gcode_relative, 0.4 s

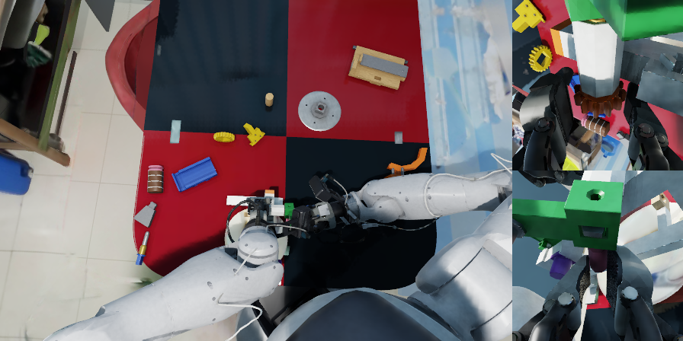R 238 -134 123, 42 90 -9, 61 -36 -71, 13. L 321 -91 154, 38 -33 -86, -65 57 -50, 41. Camera 253 -33 994, 17 -14 -97, -64 -77 0

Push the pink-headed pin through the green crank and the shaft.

T1 G91 G1 X-0.4 Y-1.0 Z1.5 A1.0 B2.5 C0.8 S0.0
T2 G91 G1 X0.0 Y0.0 Z0.0 A0.0 B0.0 C0.0 S0.6
